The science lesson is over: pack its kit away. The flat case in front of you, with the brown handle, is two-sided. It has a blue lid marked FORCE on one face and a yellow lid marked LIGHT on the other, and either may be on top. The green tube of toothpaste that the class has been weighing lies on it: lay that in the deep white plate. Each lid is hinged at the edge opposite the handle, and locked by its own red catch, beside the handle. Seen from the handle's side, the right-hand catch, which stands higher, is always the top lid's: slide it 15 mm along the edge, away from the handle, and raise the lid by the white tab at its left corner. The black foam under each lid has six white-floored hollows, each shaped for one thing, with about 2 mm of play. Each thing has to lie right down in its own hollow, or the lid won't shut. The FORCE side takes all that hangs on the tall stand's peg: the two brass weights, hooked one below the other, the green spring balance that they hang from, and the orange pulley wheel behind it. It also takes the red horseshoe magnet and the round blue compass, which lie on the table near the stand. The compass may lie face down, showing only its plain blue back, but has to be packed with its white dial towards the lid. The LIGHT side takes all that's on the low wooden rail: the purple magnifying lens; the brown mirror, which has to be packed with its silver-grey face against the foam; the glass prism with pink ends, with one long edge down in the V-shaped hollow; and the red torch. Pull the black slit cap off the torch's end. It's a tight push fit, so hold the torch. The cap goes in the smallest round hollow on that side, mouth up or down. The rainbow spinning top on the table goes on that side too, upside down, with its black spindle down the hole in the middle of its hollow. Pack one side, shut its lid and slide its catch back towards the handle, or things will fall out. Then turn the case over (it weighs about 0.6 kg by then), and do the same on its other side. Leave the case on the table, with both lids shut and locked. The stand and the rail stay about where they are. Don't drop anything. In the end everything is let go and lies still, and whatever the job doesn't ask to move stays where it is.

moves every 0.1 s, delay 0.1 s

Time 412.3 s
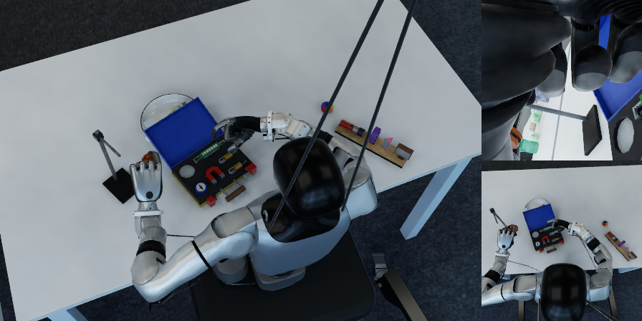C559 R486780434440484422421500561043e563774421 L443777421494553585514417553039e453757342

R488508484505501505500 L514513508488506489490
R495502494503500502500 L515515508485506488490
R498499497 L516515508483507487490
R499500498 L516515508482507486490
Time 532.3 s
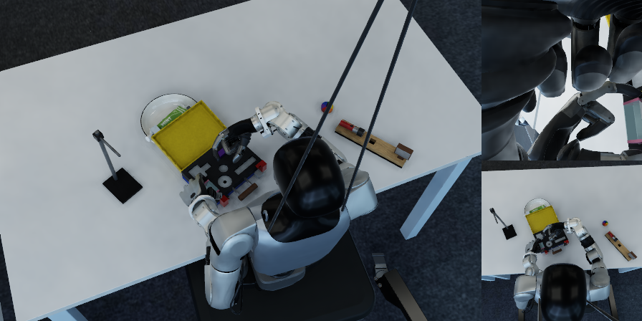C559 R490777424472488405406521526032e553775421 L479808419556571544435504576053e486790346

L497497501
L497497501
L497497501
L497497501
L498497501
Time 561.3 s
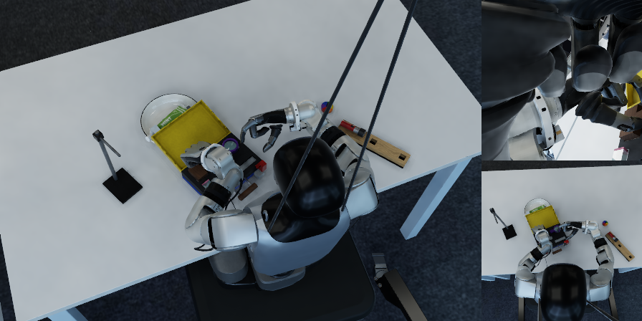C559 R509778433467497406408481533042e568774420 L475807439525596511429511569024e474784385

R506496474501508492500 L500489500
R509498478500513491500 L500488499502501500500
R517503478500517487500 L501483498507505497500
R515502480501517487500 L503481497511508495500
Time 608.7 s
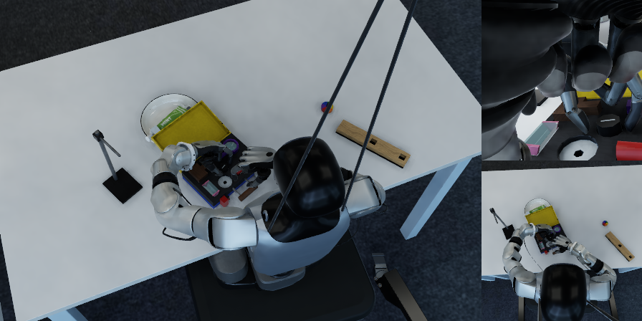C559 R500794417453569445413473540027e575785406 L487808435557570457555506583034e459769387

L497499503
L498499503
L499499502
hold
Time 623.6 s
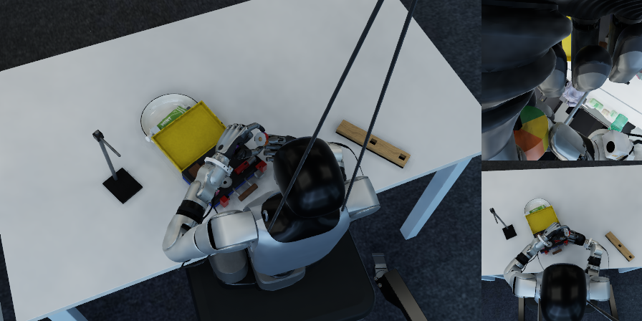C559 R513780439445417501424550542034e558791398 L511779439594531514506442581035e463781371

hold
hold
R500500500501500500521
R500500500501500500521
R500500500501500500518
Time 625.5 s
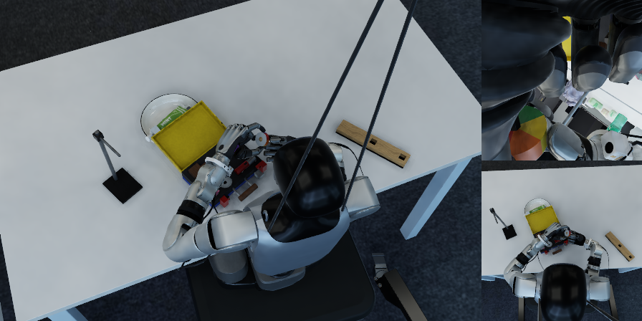C559 R514781439445416500424550542047e558792398 L511779439594531514507443582035e462781371

R512520499502500499500 L487510492492500512490
R506514497509500497500 L482514489489500517490
R501509495515500495500 L483514488488500516490
R497503493520499493500 L482514488487500516490
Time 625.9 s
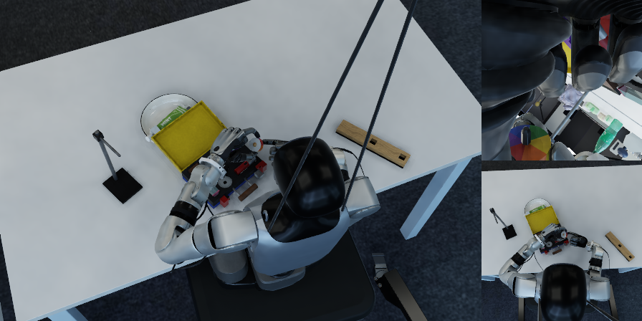C559 R517787438444418495425549544047e561792397 L507782436588546510515451586035e459777369

R496501492522499493500 L482514489487499516490
R495499492523498493500 L481514489487499517490
R495499492523498494500 L482514489488499517490
R495499491523498494500 L481514489488499517490
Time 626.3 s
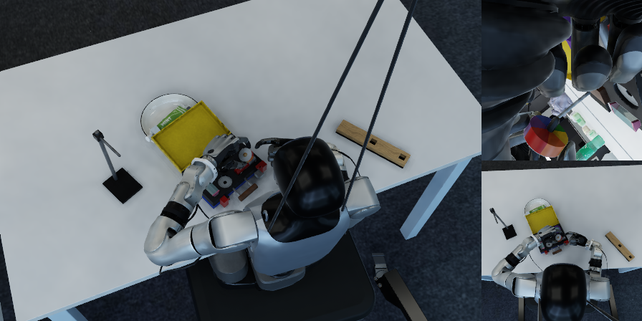C559 R515787436438426475427542554048e562792396 L500788432576565502524469592035e454772366

R495499491524499494500 L481514489488499517490
R494498491524499495500 L480514489488499518490
R494498490524498495500 L481515489488500518490
R494497489524498496500 L481517490488500516490
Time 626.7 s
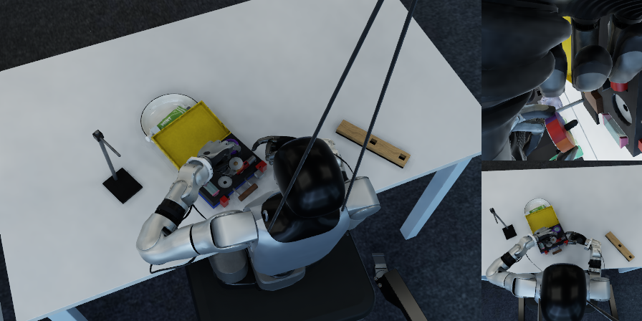C559 R513786432435439455428531562048e562792395 L494792428561578492529487595035e451767365

R494497489524497496500 L482518491489499515490
R494496488524497497500 L485521496492499511490
R494496488523497498500 L487522500495498507490
R497497491517498499500 L491517502498499503490
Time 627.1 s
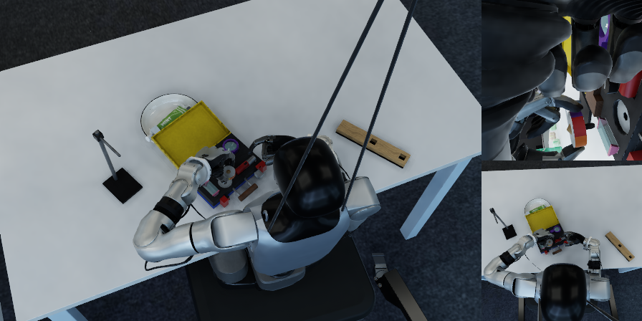C559 R510785428435456438426516565048e563792394 L489797425549586483530502595035e450764365

R497498492516498499500 L494515502
R497498491515498499500 L495514501
R497498491515498499500 L496514501
R497498492513498499500 L496510500
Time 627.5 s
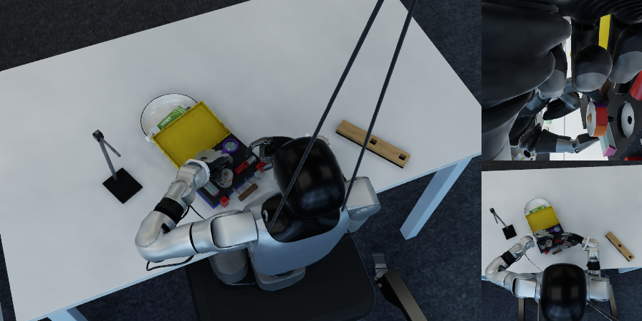C559 R509784425437469428424505565048e563793393 L488802426548586483530503595035e451766366

R498498493512499499500 L497506500
R498498492512499500500 L497504500
R498498492512499500500 L497503500
R498498494509499500500 L497503500
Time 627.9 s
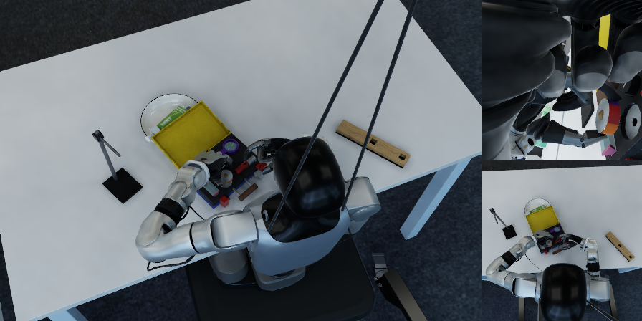C559 R508784422439480423422497563048e563793393 L488803426547586482530503595035e451766366

R499499497505499500500 L498503500
L498502500
hold
hold
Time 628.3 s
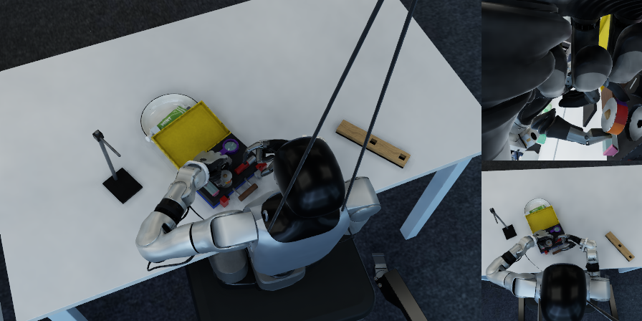C559 R507783421440484421421493561048e563793392 L488803426547586482530503595035e451766366

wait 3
L500503499500500498490
L500506498500500496490
L500506498501501495490
L501504499501501496490
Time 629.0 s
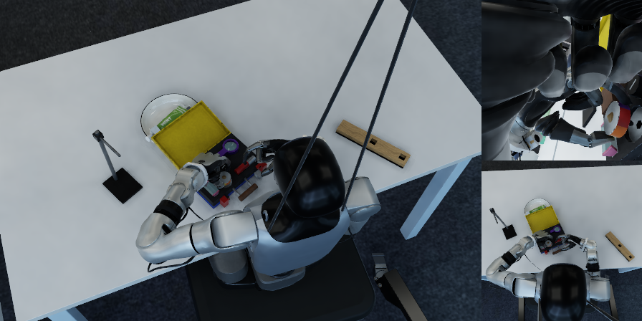C559 R507783421440485421421493561048e563793392 L487805425549586482529503596035e451767365

L501503500
L502503500
L502503500
L502503500
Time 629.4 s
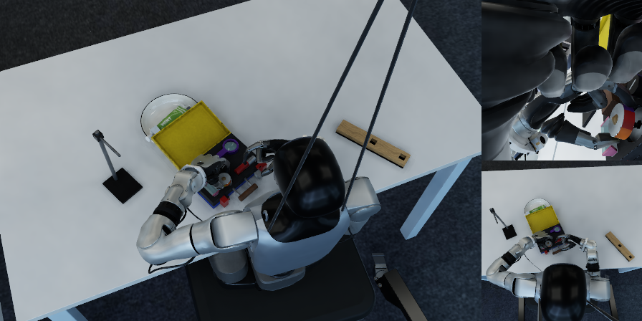C559 R507783421440485421421493561048e563793392 L487806425551584483530502596035e451767365

L501504500
L501502500
L501502499
hold
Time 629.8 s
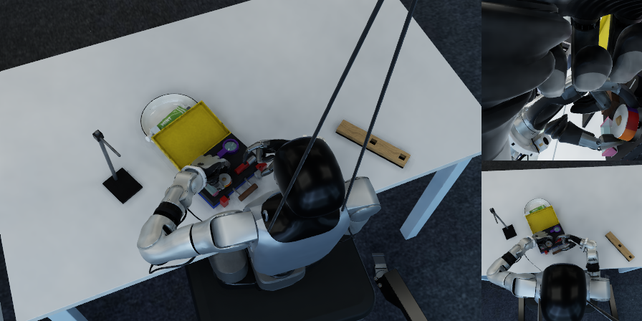C559 R507783421440485421421493561048e563793392 L487807425551584483529502596035e452768365

hold
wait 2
L501501500
L501503500
L501503500
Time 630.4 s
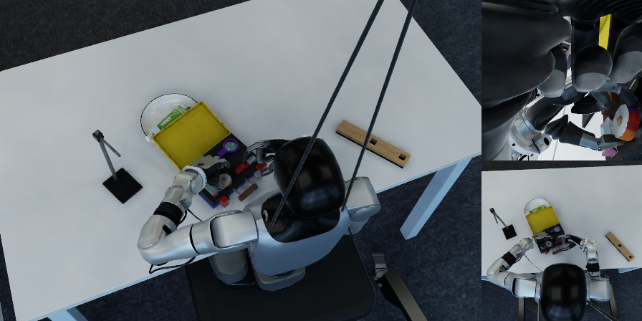C559 R507783421440485421421493561048e563793392 L487808425551584483530501596035e452768365

L501504500
L501504499
L500503499
L500503499
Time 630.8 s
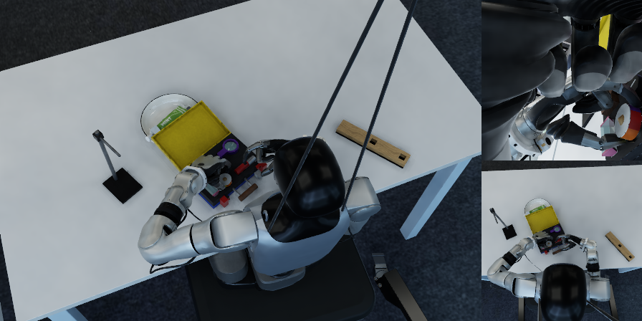C559 R507783421440485422421493561048e563793392 L487808426552584484530500595035e452768365

L500503499
L500503499
L500503499
L500503499
L500503499
L500500499498500501515
L500497499498500501515
L500497499499500501512
hold
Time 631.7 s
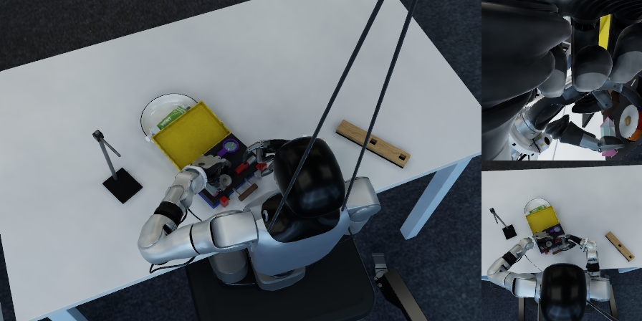C559 R507783421440485422421493561048e563793392 L487808426551584483531501595041e452768365

hold
hold
hold
hold
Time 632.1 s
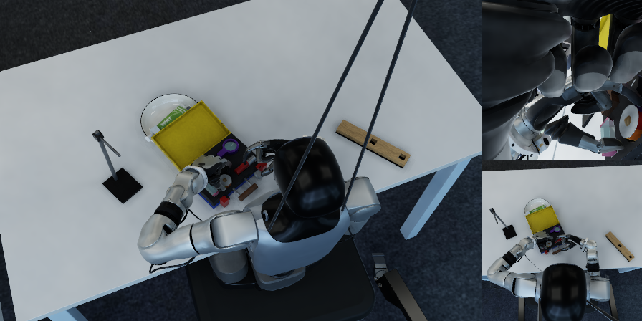C559 R507783421440485422421493561048e563793392 L487807425551584482531502595042e452768365

hold
hold
R504503504507499497460 L499495501
R508505508514497494460 L499490501
R511507511519495491472 L501486501
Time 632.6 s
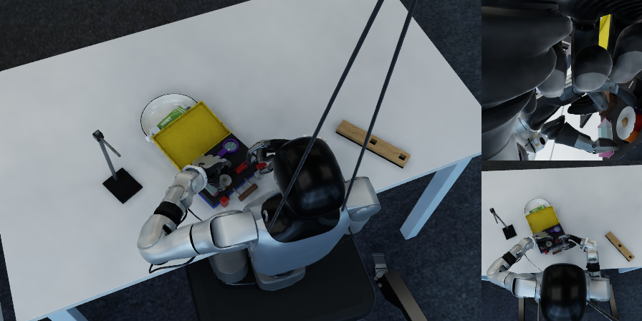C559 R508784422440489421421492561020e564793393 L487807425550585482530502595042e451767365

R510507511519495491493 L503483501
R510508511519495491500 L503478502501498499500
R511508511519495492500 L501475502501497499500
R511507511520495492500 L493476513503491497500
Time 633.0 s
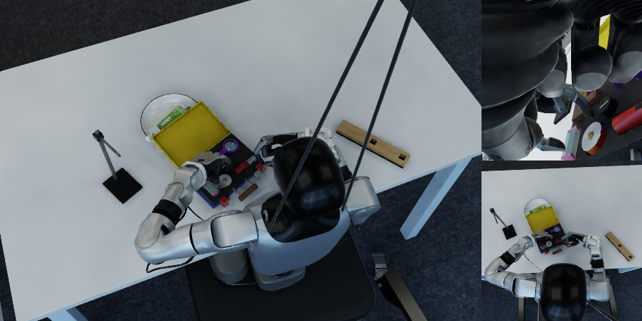C559 R512787425446514417416488553000e568790399 L487801425550585483529503596042e451765365

R511507512520495492500 L485480522504486497500
R511506512520495492500 L477483529505481495500
R511507512519495492500 L472485531505478495500
R507504508513497494500 L479490522504484496500
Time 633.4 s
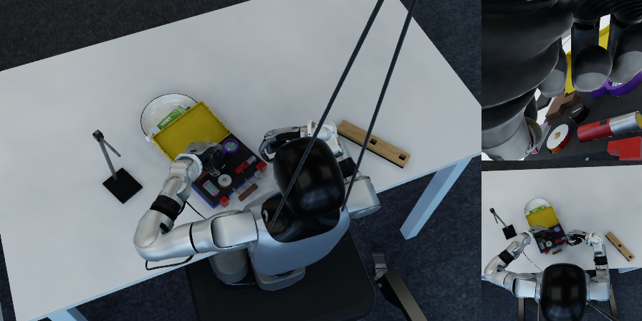C559 R516790429454539420412486544000e570788403 L482795432555583494513498599042e450764366

R507504509513497494500 L478490520503484496496
R508504511516497493500 L475489521503483495500
R511506513520496492500 L469488524504479493500
R511507513520495492500 L468489523504478491500
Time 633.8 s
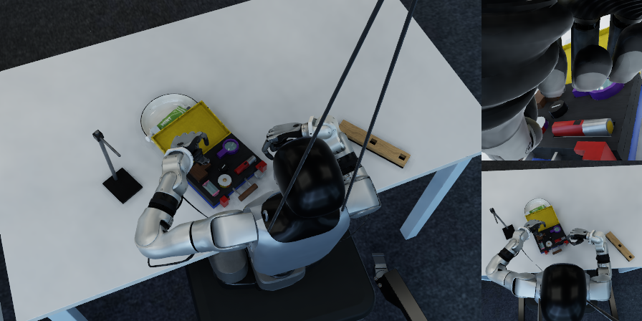C559 R519792432462556426408486538000e572786406 L474792439560580508492496600042e451765368

R511506513520495492500 L467490520503478490500
R511506514520495492500 L468490517503479490500
R511506514520496492500 L468492514502479489500
R511506514520496492500 L470493513501479489500
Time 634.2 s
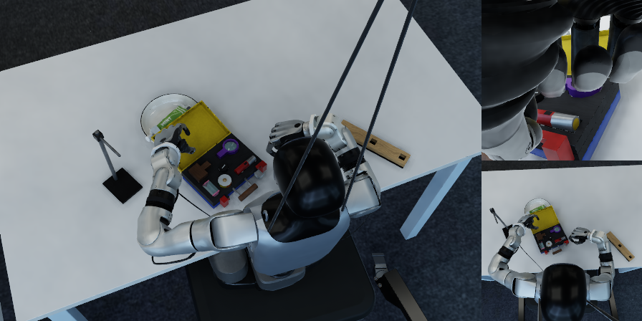C559 R523795436473575439405489528000e575784408 L464790445564572525467497594042e451767370

R511505514521496491500 L471495511501480488500
R511505514521495491500 L472497508501480487500e506509507
R507501510515497495500 L473500505500481486500e506510506
R504498507508499498500 L474502504499481486500
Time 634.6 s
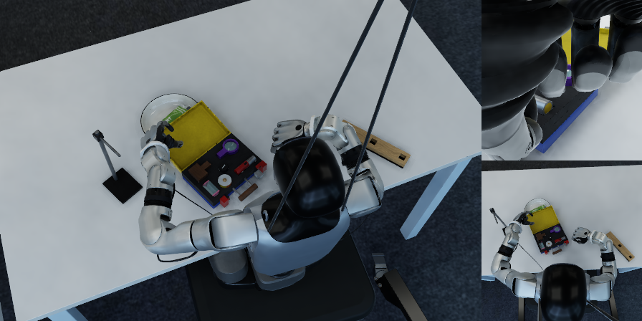C559 R526798439485589456402494520000e576783409 L455789448568562540446504584042e453769371

R501496504 L474505501498481487500
R501496504 L479506501498482485500
R501496504 L482507500498483484500
R501496504 L484509499498484484500
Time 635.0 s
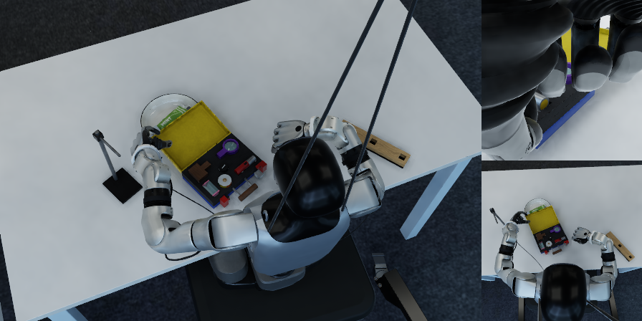C559 R527799440487591460402494519000e577783409 L447792448567552553431518570042e455771373

R501497503 L486510498498485484500
R500498502 L488511498497485483500
R500499501 L492514498497486482500
L494515497497486482500
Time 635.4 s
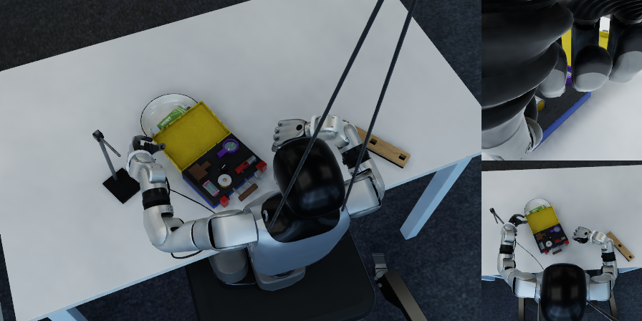C559 R527798440486591461402493520000e577783409 L442796447565540564424536555042e456773374

L497515497497488483500
L499513497496490485500
L501512498497492488500
L502508499498494490500
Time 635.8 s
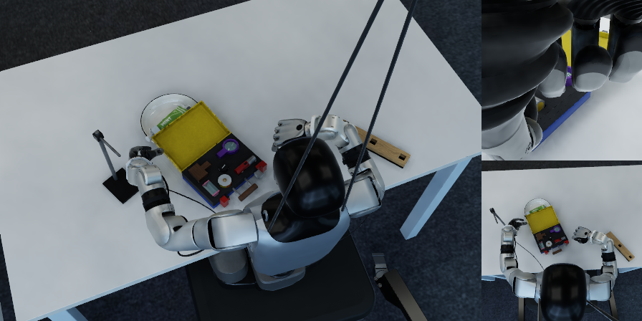C559 R527798441486591461402493520000e577783409 L441802445563531572426553542042e458775376

L503507500498496492500
L503507499498496492500
L504507500498497492500
L504506500499497493500
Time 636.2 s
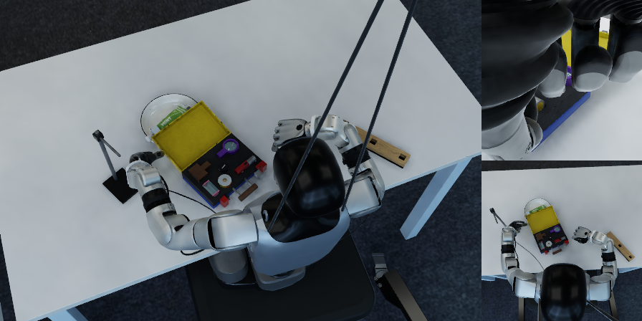C559 R527798441486591461402493520000e577783409 L442805444561526575430562535042e459776377

L503505501499498496500
L503501503
L502501502
L503499502
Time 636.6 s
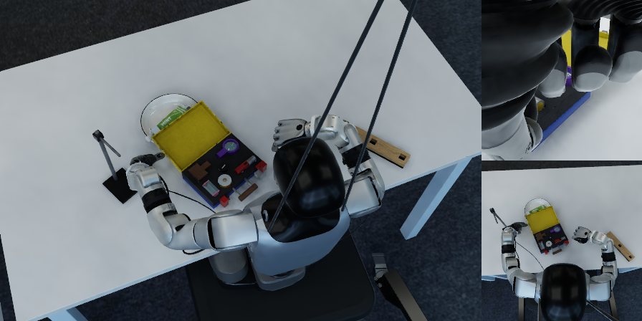C559 R527798441486591461402493520000e577783409 L442806443560524577432566532042e459776377

L503499503
L503499503
L502500502
L502500501
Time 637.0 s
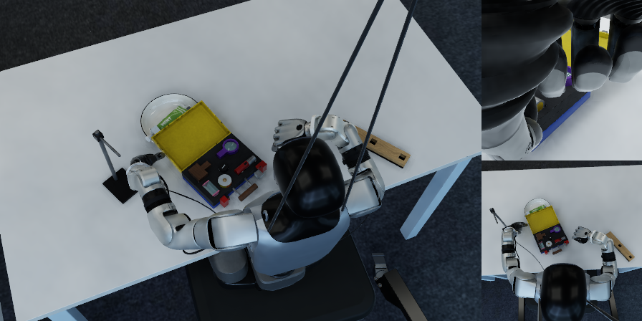C559 R527798441486591461402493520000e577783409 L442806444560523577432566532042e459776377

hold
hold
hold
L505499506
L510499510
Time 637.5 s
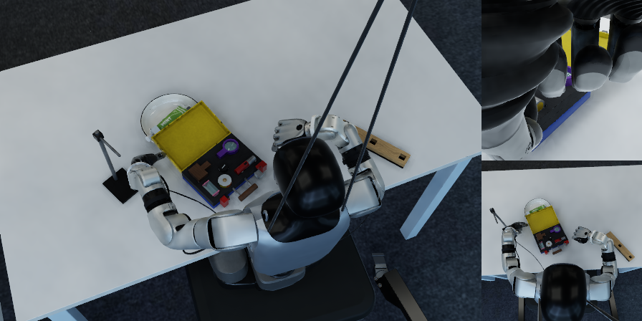C559 R527798441486591461402493520000e577783409 L443806444560524576432566533042e459776378

L513499512
L512499510500501501500
L509492506502504507500
L507487502503506512500
